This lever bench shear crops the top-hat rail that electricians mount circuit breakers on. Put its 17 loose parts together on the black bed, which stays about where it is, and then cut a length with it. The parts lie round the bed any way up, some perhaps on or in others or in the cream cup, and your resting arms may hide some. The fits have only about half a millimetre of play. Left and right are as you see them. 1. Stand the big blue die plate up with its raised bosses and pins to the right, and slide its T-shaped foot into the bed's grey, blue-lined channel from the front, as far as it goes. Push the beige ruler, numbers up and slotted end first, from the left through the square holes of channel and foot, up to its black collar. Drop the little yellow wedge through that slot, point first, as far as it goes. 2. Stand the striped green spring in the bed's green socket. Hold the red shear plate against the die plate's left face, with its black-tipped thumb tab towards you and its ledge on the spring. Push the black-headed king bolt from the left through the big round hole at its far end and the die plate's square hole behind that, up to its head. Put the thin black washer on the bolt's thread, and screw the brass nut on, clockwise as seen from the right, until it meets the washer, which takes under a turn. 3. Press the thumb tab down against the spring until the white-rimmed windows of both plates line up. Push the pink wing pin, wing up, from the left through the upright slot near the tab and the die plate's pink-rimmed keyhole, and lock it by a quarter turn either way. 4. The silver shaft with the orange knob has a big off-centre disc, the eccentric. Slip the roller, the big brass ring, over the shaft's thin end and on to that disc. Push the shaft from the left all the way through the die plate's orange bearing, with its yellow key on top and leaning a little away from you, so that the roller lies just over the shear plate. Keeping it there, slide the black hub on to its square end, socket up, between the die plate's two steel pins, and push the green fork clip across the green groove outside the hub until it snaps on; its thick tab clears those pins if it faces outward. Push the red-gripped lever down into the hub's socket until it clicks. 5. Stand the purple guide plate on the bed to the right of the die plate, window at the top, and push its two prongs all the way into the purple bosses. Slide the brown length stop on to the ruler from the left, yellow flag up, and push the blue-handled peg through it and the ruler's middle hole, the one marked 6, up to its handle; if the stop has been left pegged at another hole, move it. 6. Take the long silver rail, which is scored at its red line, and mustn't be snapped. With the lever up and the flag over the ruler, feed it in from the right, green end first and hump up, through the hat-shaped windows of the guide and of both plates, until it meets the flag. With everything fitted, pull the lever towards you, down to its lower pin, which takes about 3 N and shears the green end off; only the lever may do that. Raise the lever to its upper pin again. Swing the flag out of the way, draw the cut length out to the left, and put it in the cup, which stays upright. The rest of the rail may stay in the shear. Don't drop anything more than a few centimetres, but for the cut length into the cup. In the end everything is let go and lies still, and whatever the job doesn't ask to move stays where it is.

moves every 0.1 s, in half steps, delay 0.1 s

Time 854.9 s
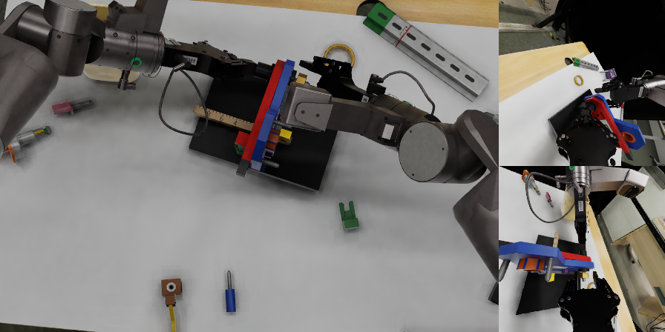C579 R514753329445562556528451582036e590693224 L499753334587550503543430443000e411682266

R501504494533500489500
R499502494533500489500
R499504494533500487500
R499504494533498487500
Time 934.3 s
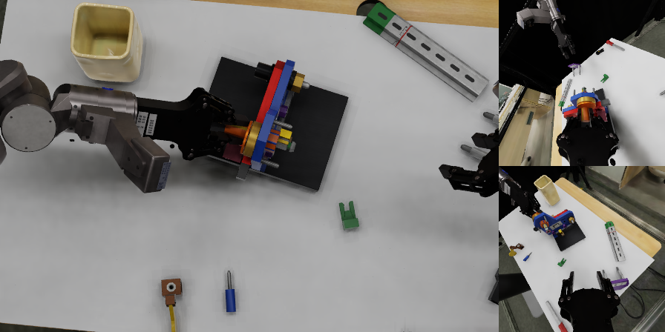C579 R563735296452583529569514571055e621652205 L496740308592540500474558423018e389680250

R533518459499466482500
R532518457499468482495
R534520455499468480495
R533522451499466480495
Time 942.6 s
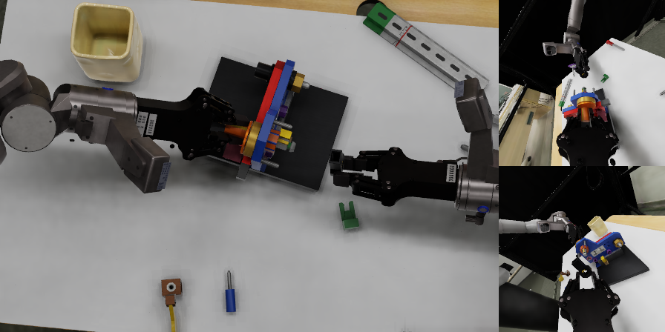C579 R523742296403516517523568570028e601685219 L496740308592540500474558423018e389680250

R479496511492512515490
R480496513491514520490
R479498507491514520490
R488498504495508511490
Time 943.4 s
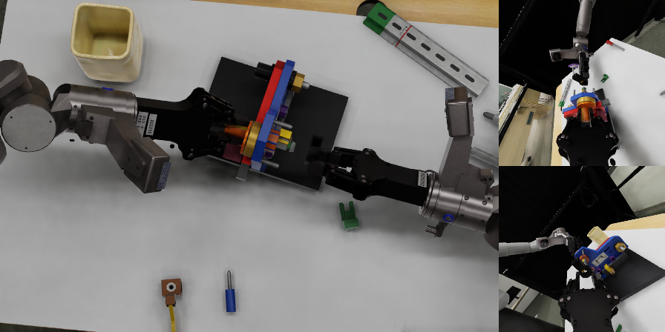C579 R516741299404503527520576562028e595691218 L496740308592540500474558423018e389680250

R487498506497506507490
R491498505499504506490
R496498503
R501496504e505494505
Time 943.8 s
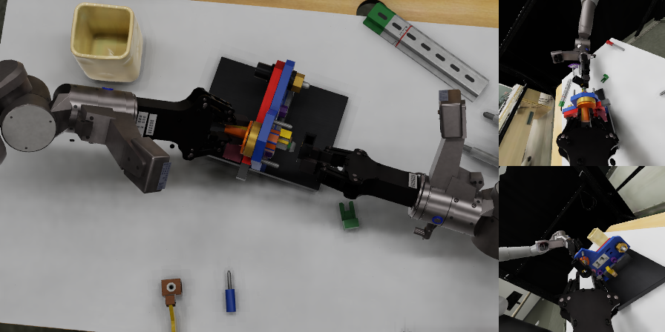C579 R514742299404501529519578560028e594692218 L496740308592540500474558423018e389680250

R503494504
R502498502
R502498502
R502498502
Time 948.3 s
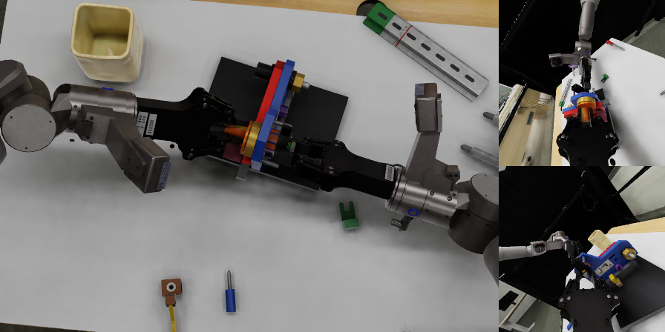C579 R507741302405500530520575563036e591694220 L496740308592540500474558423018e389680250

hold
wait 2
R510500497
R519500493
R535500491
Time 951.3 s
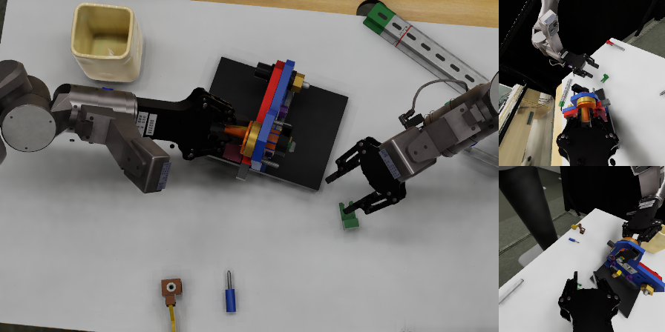C579 R527748287432563462446493584037e599666248 L496740308592540500474558423018e389680250

R507504491525472488500e508466515
R508506489525472488500e507462517
R511506490525470488500
R509506491523470489500
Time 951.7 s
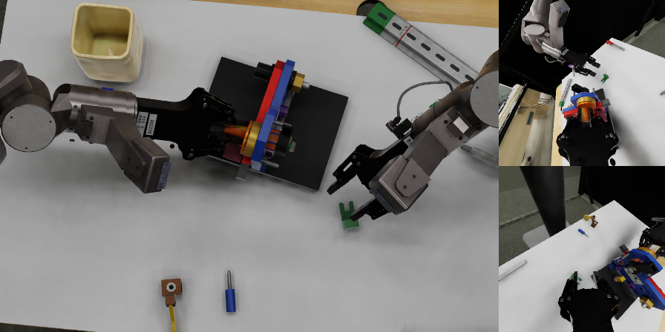C579 R529750285446575462429484569037e600661250 L496740308592540500474558423018e389680250

R505506491525472488500
R505506491525472488500
R505508489523472489500
R505508491523472489500e501480508
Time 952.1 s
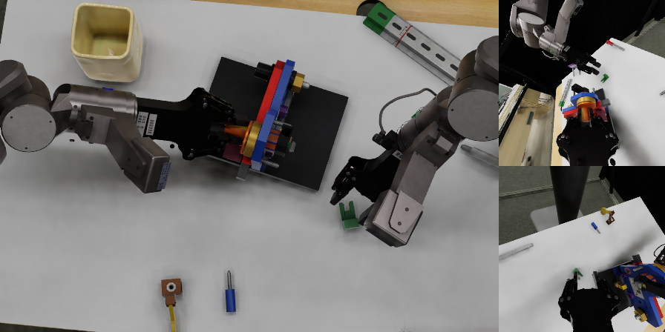C579 R530752283461586467415480549037e601658251 L496740308592540500474558423018e389680250

R503508492523472489500e499480510
R505508493522470487500
R503510493522470487500
R501510494522470487500
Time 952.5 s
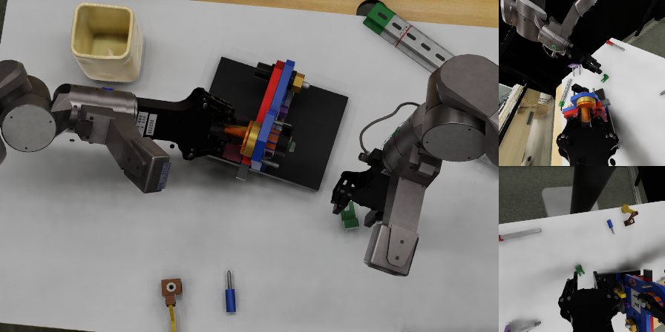C579 R532755282476594475405483527037e601656252 L496740308592540500474558423018e389680250

R499510492522472487500
R497510492520472487500
R499512492520470487500
R499512496522470487500
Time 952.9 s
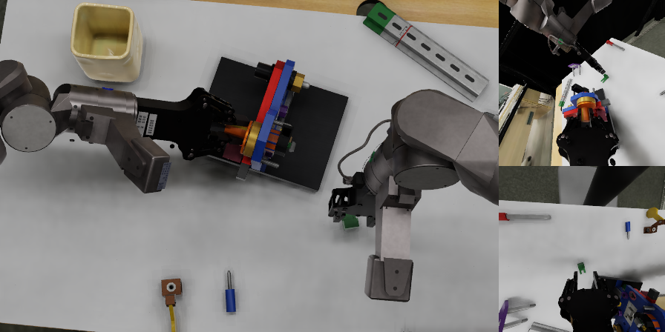C579 R533758281490599488401490505037e600656253 L496740308592540500474558423018e389680250

R499512494520470487500
R497514494513480490500
R497514494505490495500
R500516498504494497500
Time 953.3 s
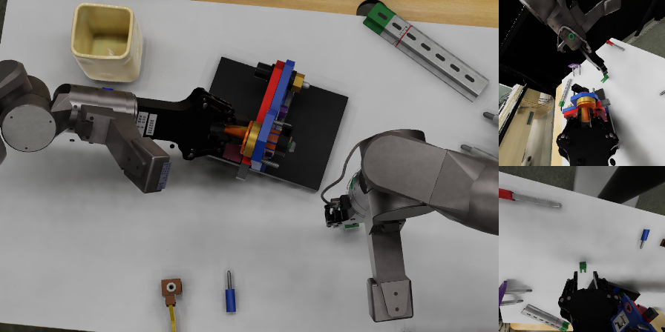C579 R533760281498600498401497489037e599657254 L496740308592540500474558423018e389680250

R500516498504494497500
R500516498504496497500
R500510498
R500504498
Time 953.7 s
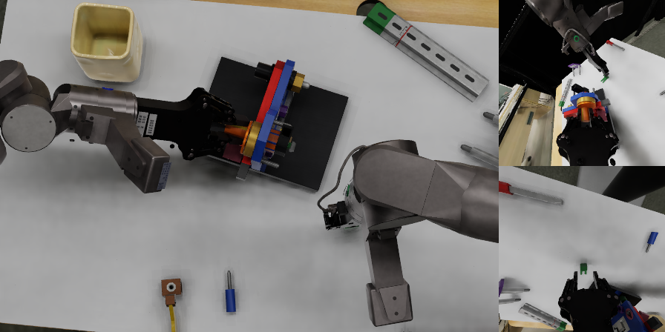C579 R533763281499600500401499487037e598658254 L496740308592540500474558423018e389680250

hold
hold
R502514502500498500500
R502526502500496500500
R504528499
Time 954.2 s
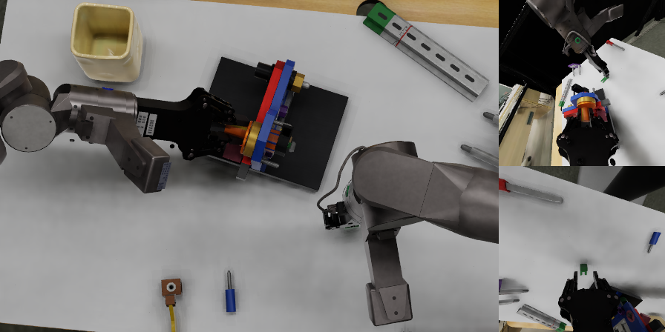C579 R533765282499600500401499485037e597659254 L496740308592540500474558423018e389680250

R502516498
R502512498
R500514498
R500516498
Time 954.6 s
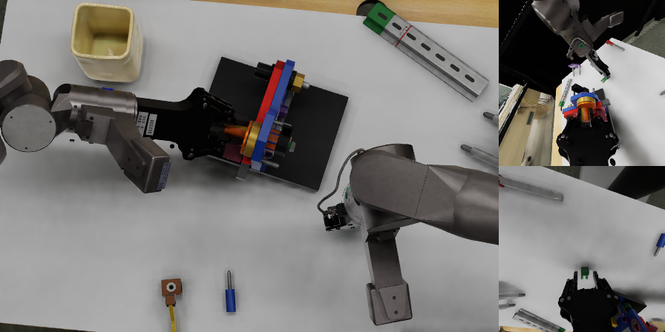C579 R533768282499600500401499485037e596660254 L496740308592540500474558423018e389680250

R500514498
R500514498
R500514498
R500508500500498500463
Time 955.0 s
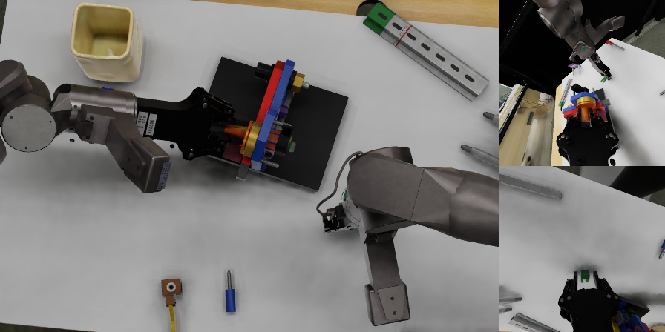C579 R533771281499600500401499485037e595661255 L496740308592540500474558423018e389680250

R500502500500498500463
R500500500500500500476
R500500500500500500482
R500500500500500500482
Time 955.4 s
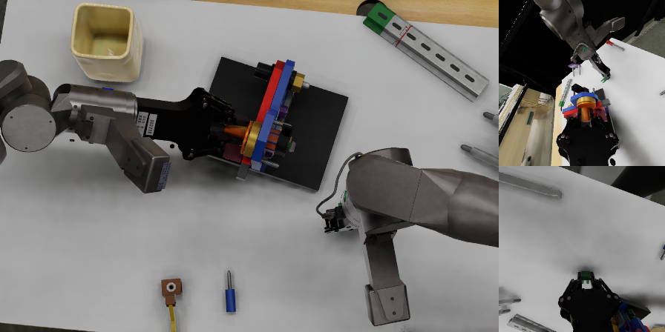C579 R533771281499600500401499484019e595661255 L496740308592540500474558423018e389680250

R500500500500500500482
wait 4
R500490500
R500478500
R500466500498502502490
R501458504497504505490
R501464506490514512490
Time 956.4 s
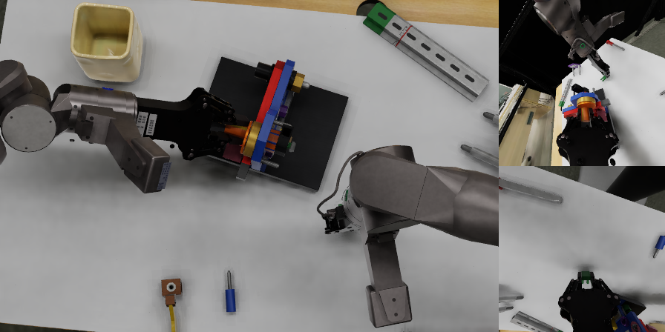C579 R533766280497600498401497486020e597659254 L496740308592540500474558423018e389680250

R501472506482524517490
R503476510480526519490
R502474514482526519490
R502474514482528519490
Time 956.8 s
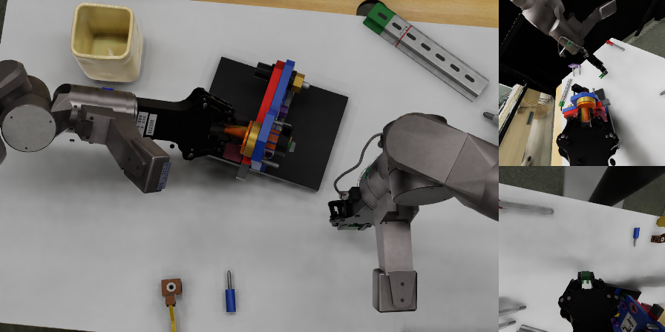C579 R532761280483597485402483504020e601657252 L496740308592540500474558423018e389680250

R500474514483526521490
R500474516482526519490
R500474514480526519490
R498474516480526519490
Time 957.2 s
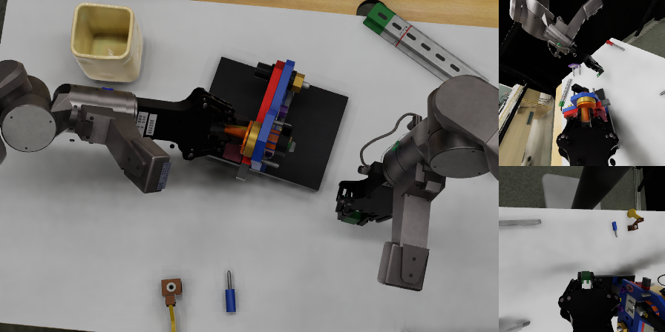C579 R531755282465591476408471525020e603656249 L496740308592540500474558423018e389680250

R501476518482526519490
R498476516482526519490
R498476514480526519490
R496476517480526519490
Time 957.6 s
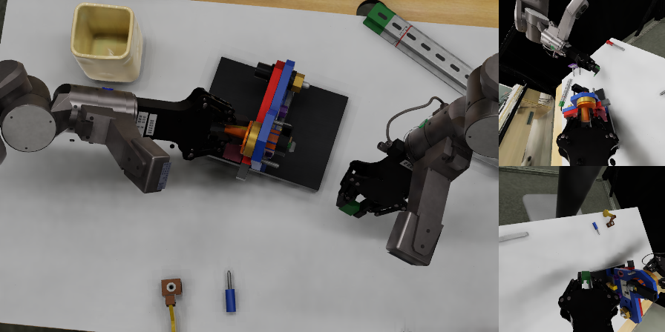C579 R529750285447580472420463547020e604656248 L496740308592540500474558423018e389680250

R498476516480526519490
R496478517480526519490
R496478517480526519490
R496478515480524519490
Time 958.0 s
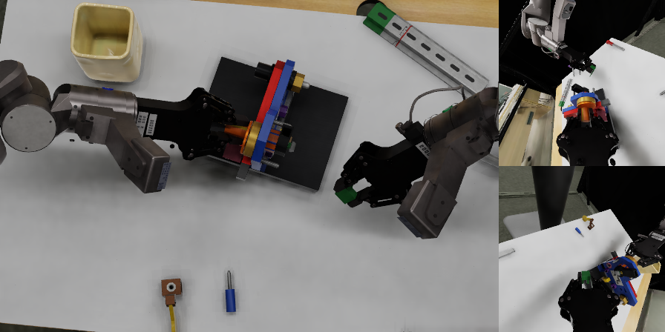C579 R527744288431567473436461566020e604658247 L496740308592540500474558423018e389680250

R496480515480524519490e500520488
R496482515480524519490e500522486
R492482515479526519490
R492482515479526519490
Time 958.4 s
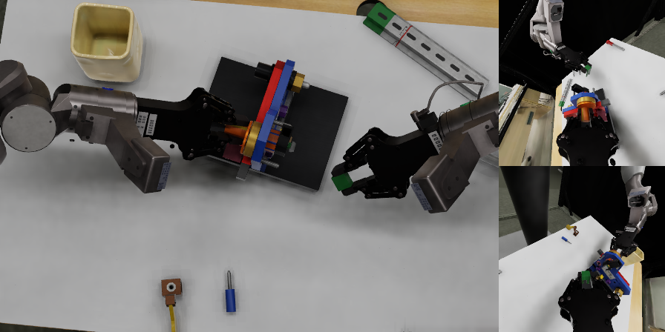C579 R525740291418552478455464582020e604661246 L496740308592540500474558423018e389680250

R492482515480526519490
R492484515480524519490
R492484515480524519490
R490486516480526519490
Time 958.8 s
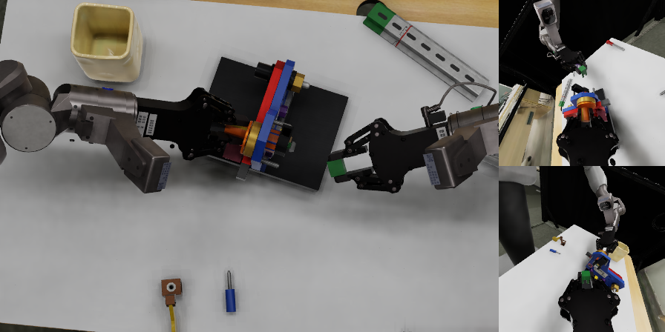C579 R523735295408537488476472593020e604664244 L496740308592540500474558423018e389680250

R488484514480526519490
R488486512479524519490
R486486512479524521490e503526475
R486490512481524521490e502526473
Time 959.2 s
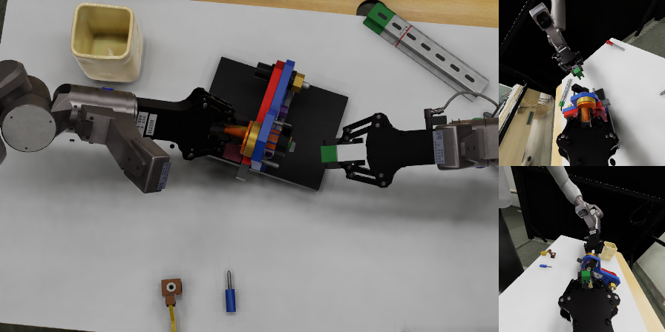C579 R520732299403522501498484599020e605667240 L496740308592540500474558423018e389680250

R487490510481526521490
R485490510479526519490
R485492508479524519490
R483492507481524521490
